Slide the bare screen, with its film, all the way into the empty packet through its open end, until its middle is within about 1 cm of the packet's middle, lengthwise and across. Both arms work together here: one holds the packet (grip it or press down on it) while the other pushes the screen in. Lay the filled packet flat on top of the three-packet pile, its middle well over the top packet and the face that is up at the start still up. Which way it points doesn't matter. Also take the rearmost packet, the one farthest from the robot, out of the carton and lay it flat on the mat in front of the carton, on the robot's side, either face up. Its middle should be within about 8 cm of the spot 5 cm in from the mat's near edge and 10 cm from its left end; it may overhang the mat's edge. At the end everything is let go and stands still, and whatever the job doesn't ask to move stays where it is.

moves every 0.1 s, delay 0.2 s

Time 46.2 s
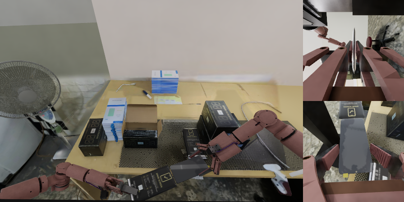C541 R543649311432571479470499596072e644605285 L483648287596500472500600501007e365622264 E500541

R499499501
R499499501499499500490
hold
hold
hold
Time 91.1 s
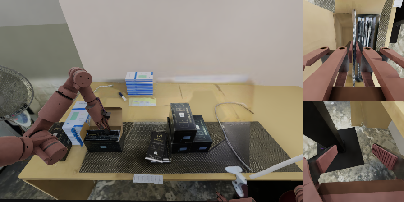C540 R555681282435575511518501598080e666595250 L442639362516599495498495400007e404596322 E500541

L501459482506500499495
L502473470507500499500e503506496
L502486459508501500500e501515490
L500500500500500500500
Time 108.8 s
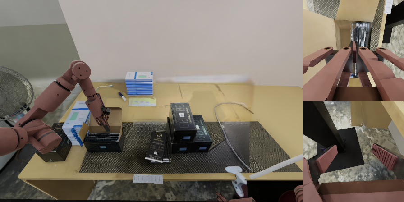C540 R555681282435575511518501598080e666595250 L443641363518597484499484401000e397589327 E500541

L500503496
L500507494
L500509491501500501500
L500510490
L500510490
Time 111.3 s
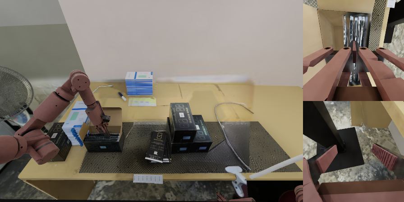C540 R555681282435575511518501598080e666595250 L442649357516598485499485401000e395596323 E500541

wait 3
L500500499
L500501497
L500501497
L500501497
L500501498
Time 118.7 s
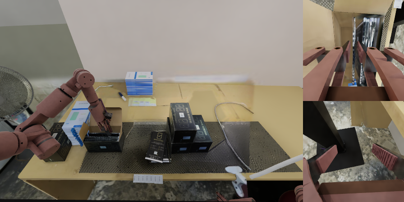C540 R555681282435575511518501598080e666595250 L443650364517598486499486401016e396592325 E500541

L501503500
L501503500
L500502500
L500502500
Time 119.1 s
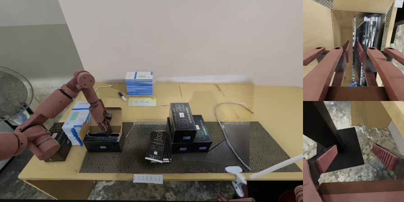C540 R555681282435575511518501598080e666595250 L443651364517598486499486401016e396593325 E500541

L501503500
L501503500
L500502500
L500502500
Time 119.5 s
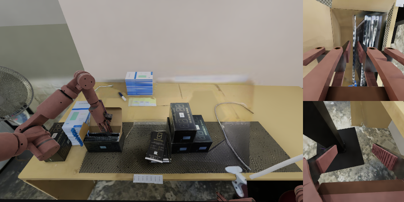C540 R555681282435575511518501598080e666595250 L443652364517598486499486401016e396593325 E500541

L500503500
L501503500
L501502500
L500502500
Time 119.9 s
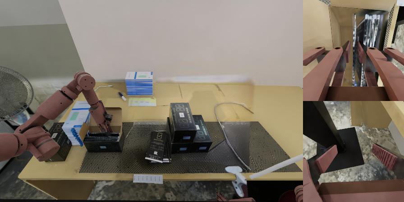C540 R555681282435575511518501598080e666595250 L442653364517598486499486401016e396594325 E500541

L500503500
L500503500
L500502500
L501502500
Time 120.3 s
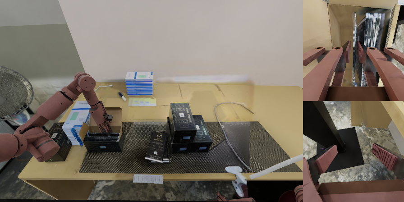C540 R555681282435575511518501598080e666595250 L442654363517598486499486401016e396594324 E500541

L501503500
hold
hold
hold
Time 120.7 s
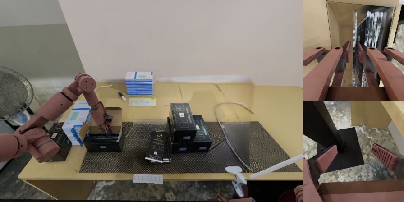C540 R555681282435575511518501598080e666595250 L442655363517598486499486401016e396594324 E500541

hold
hold
hold
hold
L500500500500500500485
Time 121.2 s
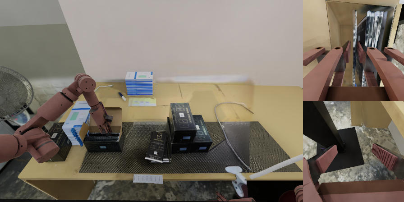C540 R555681282435575511518501598080e666595250 L442655364517598487499487401016e396595324 E500541

L500500500500500500485
L500500500500500500494
L500500500500500500495
L500500500500500500494
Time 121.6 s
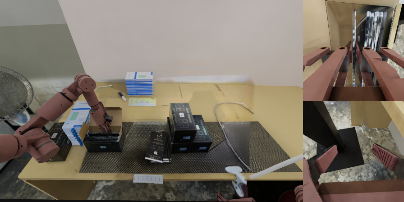C540 R555681282435575511518501598080e666595250 L442655363517598487498487401007e396594324 E500541

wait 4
L500499500
L500498500
hold
L500499501
L500498501
hold
L500499500
L500498500
hold
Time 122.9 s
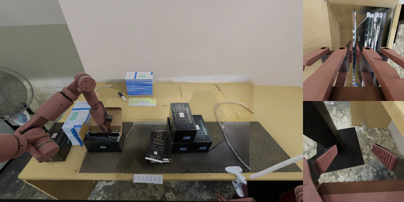C540 R555681282435575511518501598080e666595250 L442654364517598487498487401007e396594324 E500541

L500498500
L500498500
hold
L500498500
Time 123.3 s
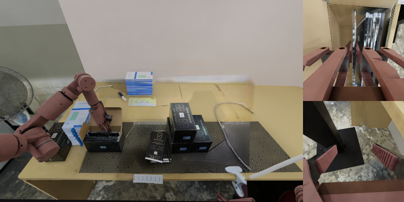C540 R555681282435575511518501598080e666595250 L442654364517598487498487401007e396594324 E500541

L500498500
hold
L500498500
L500498500
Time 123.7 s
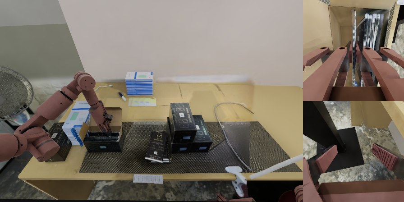C540 R555681282435575511518501598080e666595250 L442653364517598487498487401007e396594324 E500541

hold
L500498500
L500498500
hold
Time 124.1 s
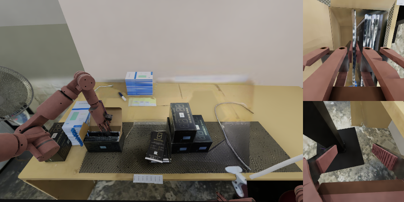C540 R555681282435575511518501598080e666595250 L442652363517598487498487401007e396593325 E500541

L500498500
L501497500
hold
hold
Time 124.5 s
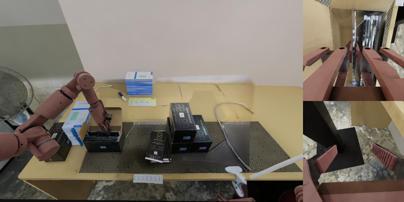C540 R555681282435575511518501598080e666595250 L443651364517598487498487401007e396593325 E500541

L500499500
hold
L500498501
L500497500
hold
L500499500
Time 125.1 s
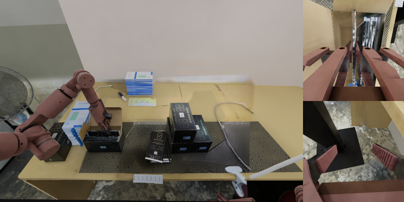C540 R555681282435575511518501598080e666595250 L443650364517598487498487401007e396593325 E500541

L500498500
hold
hold
hold
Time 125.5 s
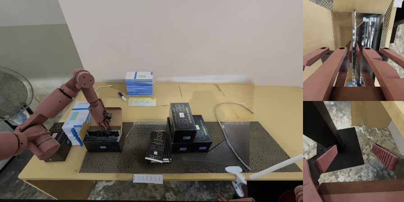C540 R555681282435575511518501598080e666595250 L443650364517598487498487401007e396592325 E500541

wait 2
L500499500
L500498500
hold
L500498500
L500497500
L501498500
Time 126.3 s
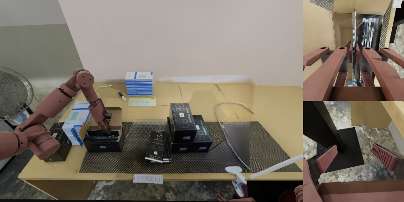C540 R555681282435575511518501598080e666595250 L443649363517598487498487401007e396592325 E500541

L500498500501500500494
L500497500
L500498500
L500498500
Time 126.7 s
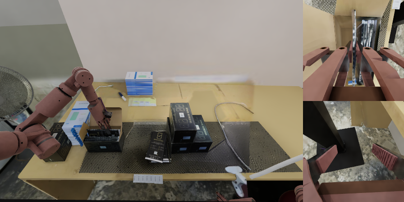C540 R555681282435575511518501598080e666595250 L443648363517598488498488401007e396592326 E500541

L500497500
L500498500
hold
L500498499
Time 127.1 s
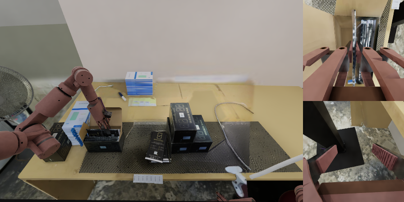C540 R555681282435575511518501598080e666595250 L443647363517598487498488401007e396592326 E500541

L500498499501500500494
L500498500
L500498500
L500498500
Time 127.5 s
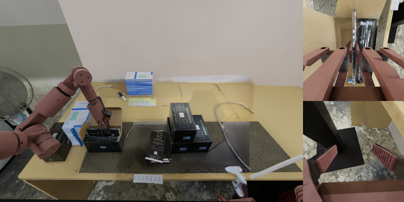C540 R555681282435575511518501598080e666595250 L443646363517598488498489401007e396592326 E500541

L500498500
L501498500
L500498500501500500494
L500498500
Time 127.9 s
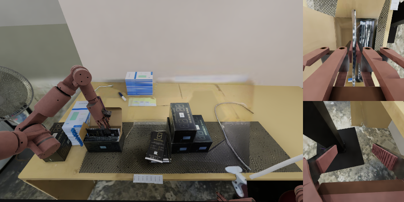C540 R555681282435575511518501598080e666595250 L443645363517598488498489401007e396592326 E500541

L500498500
L500498500
L500498499
L500497499
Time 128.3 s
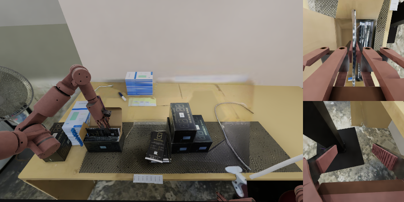C540 R555681282435575511518501598080e666595250 L443644363517598489498489401007e396592326 E500541

L500498500
L501498500501500500494
L500497500
L500498500
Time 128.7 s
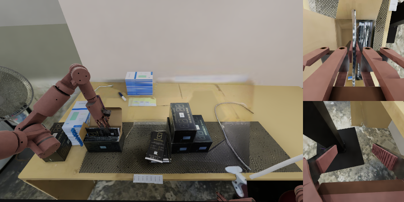C540 R555681282435575511518501598080e666595250 L443643363517598490498490401007e396591326 E500541

L500498500
hold
L500499500
L501498500
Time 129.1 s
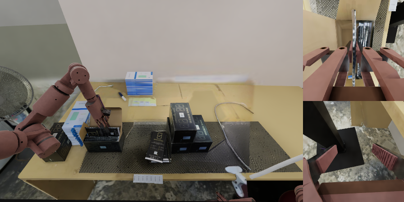C540 R555681282435575511518501598080e666595250 L443643363517598490498490401007e396591326 E500541

L501498500501500500494
L500498500
L500498500
L500498500
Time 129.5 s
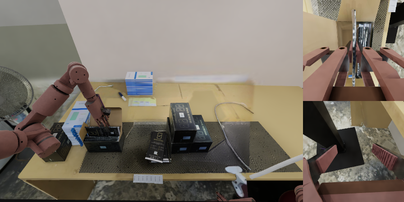C540 R555681282435575511518501598080e666595250 L443641363517598491498491400007e396591326 E500541

L500497500
L500497500
L500498500501500500494
L500498500
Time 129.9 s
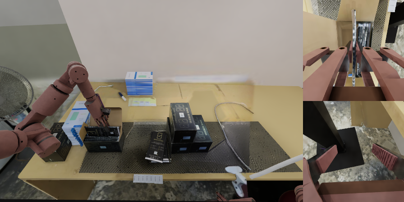C540 R555681282435575511518501598080e666595250 L443641363517598491498491400007e396591326 E500541

L500498500
L500498500
L500498500
L500498500
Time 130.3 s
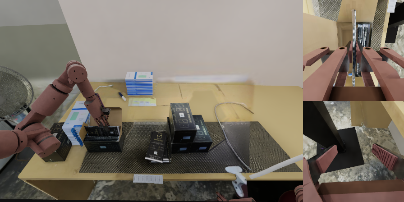C540 R555681282435575511518501598080e666595250 L443640363517598491498492400007e396591326 E500541

L500498500501500500494
L500497500
L500497499
L500498500
